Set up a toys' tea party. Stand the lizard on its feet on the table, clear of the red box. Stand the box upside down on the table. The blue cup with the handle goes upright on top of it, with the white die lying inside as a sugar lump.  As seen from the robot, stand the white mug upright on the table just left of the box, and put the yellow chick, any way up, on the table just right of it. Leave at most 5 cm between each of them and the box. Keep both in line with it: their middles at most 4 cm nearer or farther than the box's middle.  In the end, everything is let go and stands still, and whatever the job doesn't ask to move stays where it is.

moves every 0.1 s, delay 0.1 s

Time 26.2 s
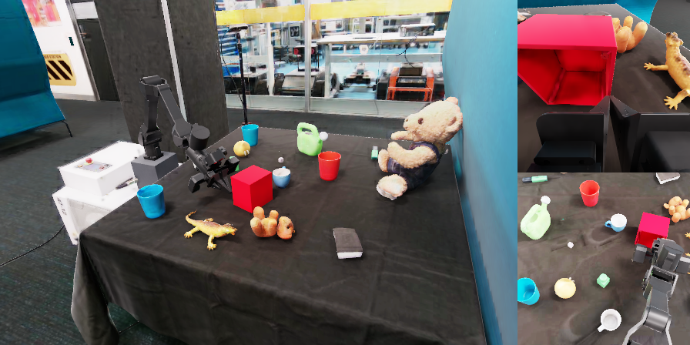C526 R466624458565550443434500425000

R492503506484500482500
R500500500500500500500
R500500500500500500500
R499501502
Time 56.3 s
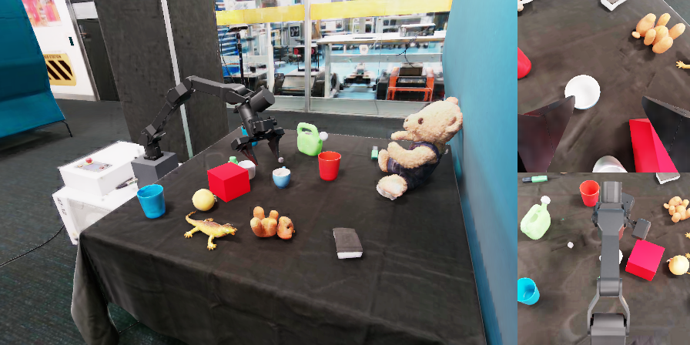C526 R498610481532577445418494443082

R516510517499506494500
R506504507500503497500
R502501502
hold
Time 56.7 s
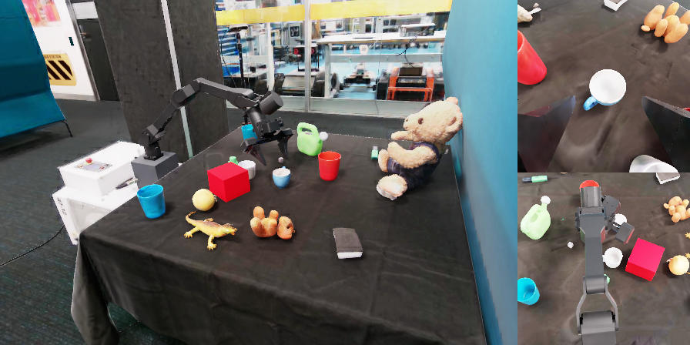C526 R504614488533574441413499450082

hold
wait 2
R502503497
R503507494
R506514488499499499500
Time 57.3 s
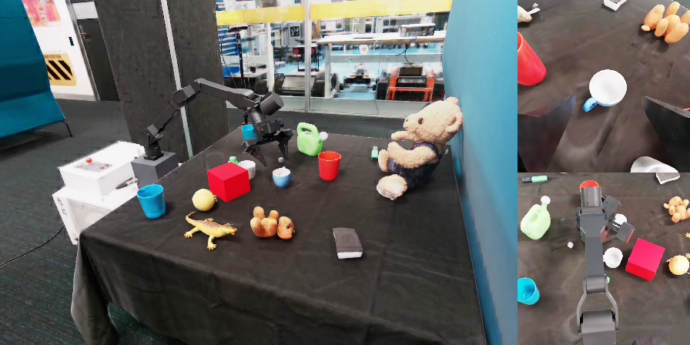C526 R504615487533574441413500450082

R510518484498499498500
R510518484
R509516486499500499500
R506509492
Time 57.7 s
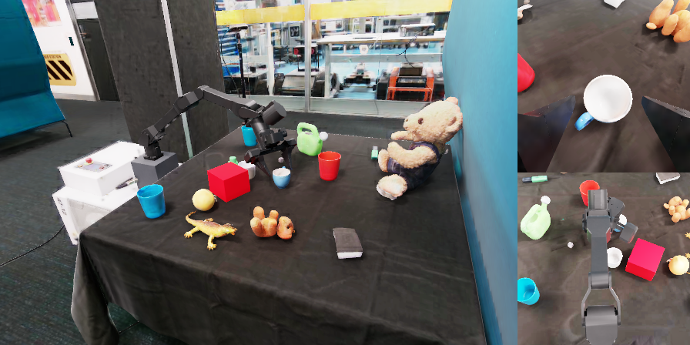C526 R507621481535572440413500450082

R504505496
R502501498500500499495
R501500499500500499495
R500500500501500500492
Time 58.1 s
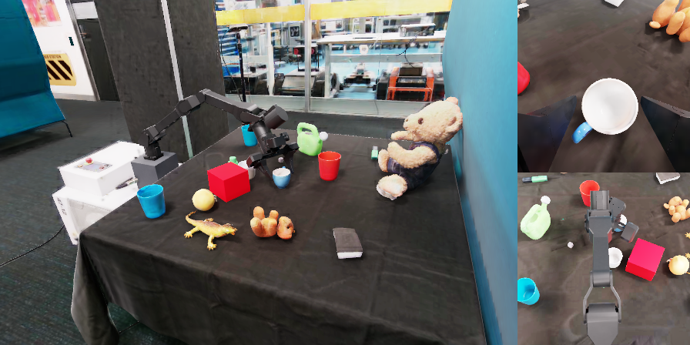C526 R508624479535572440413501450076

R500500500500500500492
R500499500500500500495
R499501500500500500492
R500499500500500500492
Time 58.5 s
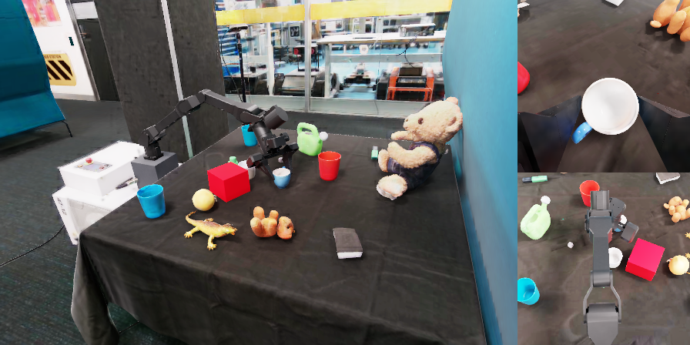C526 R508624479535572440413501450064

R501499500500500500492
R500501500500500500492
R500499500500500500495
R500501501500500500492
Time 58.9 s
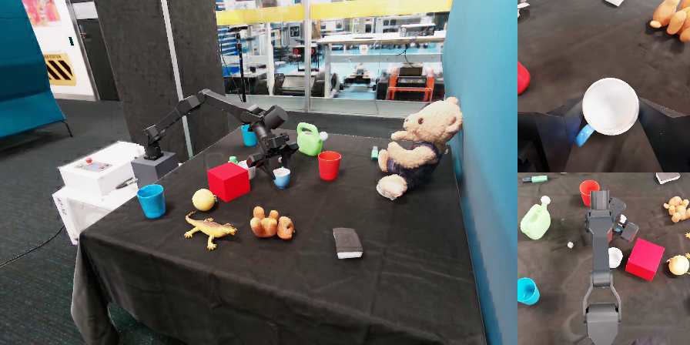C526 R508624479535572440413501450056

R500499500500500500495
R500499499500500500495
R501500500500500500506
hold
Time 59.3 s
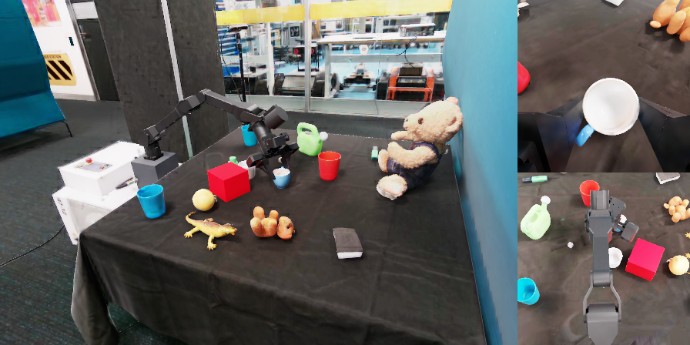C526 R508624479535572440413501450056

hold
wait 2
R500494501
R499488500499500498500
R499477500498500496500
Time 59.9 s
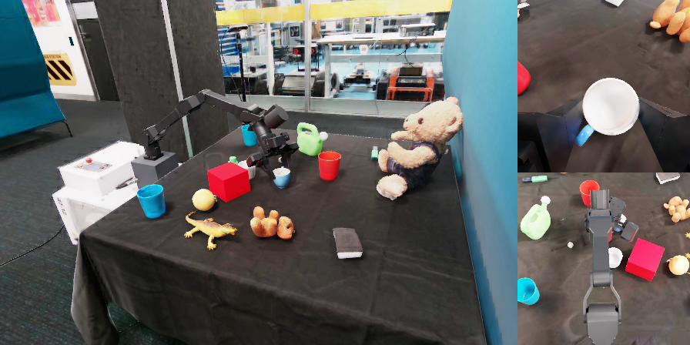C526 R508623479535572440413501450056

R499470500497500496500
R499473500498500497500
R499480499499500497500
R500491500
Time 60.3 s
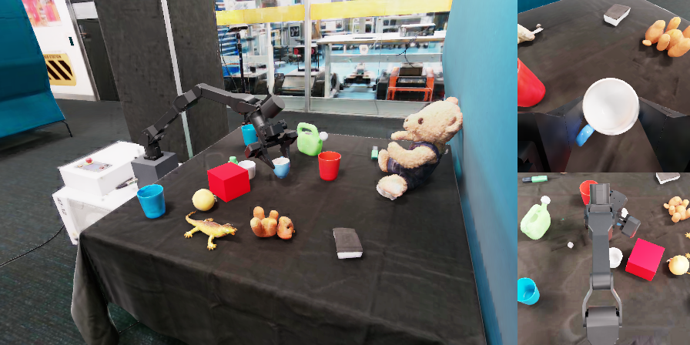C526 R508613479539568438413504450056

R499497500
hold
hold
hold
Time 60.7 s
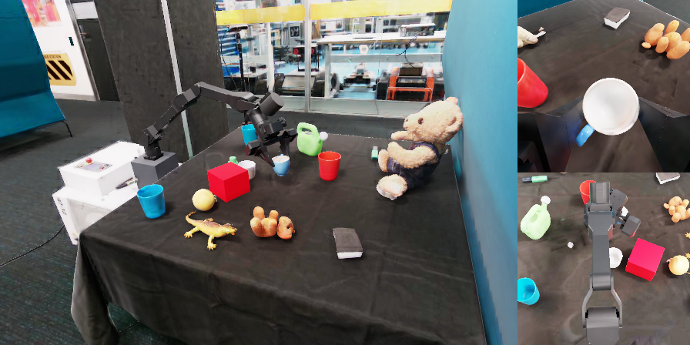C526 R508611479540568438414505450056

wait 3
R495496498500499501500
R490493496500498501500
R477483491500495502500
R466476488501493503500
